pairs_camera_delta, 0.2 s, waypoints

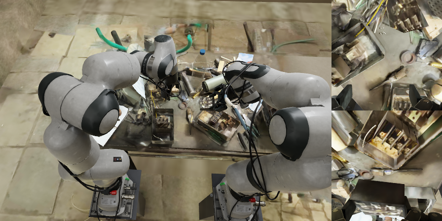R 244 -42 1109, -54 33 77, -7 90 -44, 75. L 40 -88 1098, 14 57 81, 56 -72 41, 89. Camera 1115, -1 -51 -86

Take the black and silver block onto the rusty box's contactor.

R: position x=+30 y=+16 z=-9 rotation rx=+1.3 ry=-1.8 rz=-0.1 grip=-40 | L: position x=+18 y=+9 z=+17 rotation rx=+0.6 ry=+2.6 rz=+6.5
